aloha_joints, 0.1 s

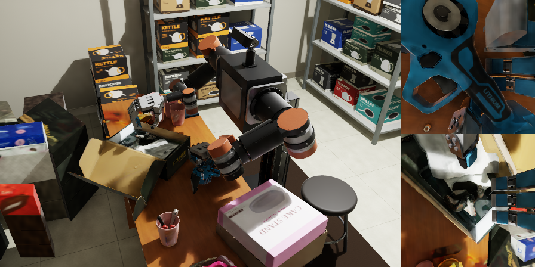R joints 146 -87 3 97 -27 -95 -102, 478 -211 199, -4 -6 -100, -81 58 0, 45, tips -100 -61 139, -105 -120 139, -79 -136 136, -53 -153 133. L joints -155 -93 24 96 24 -30 87, 216 36 42, -5 20 -98, 68 -71 -18, 5, tips -101 68 134, -96 111 133, -63 114 122, -22 96 47. Camera 786 1472 1305, -28 -78 -56, -94 34 0
[-2.704, -1.621, 0.418, 1.668, 0.417, -0.518, 1.510, 0.03, -0.101, 0.068, 0.134, -0.096, 0.111, 0.133, -0.063, 0.114, 0.122, -0.022, 0.096, 0.047, 2.540, -1.526, 0.059, 1.695, -0.466, -1.666, -1.784, 0.32, -0.100, -0.061, 0.139, -0.105, -0.120, 0.139, -0.079, -0.136, 0.136, -0.053, -0.153, 0.133]

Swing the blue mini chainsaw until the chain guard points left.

[-2.665, -1.568, 0.363, 1.698, 0.367, -0.544, 1.597, 0.00, -0.101, 0.068, 0.134, -0.096, 0.111, 0.133, -0.063, 0.114, 0.123, -0.022, 0.096, 0.047, 2.540, -1.526, 0.059, 1.695, -0.466, -1.666, -1.784, 0.35, -0.100, -0.062, 0.138, -0.105, -0.120, 0.139, -0.079, -0.136, 0.136, -0.053, -0.153, 0.133]
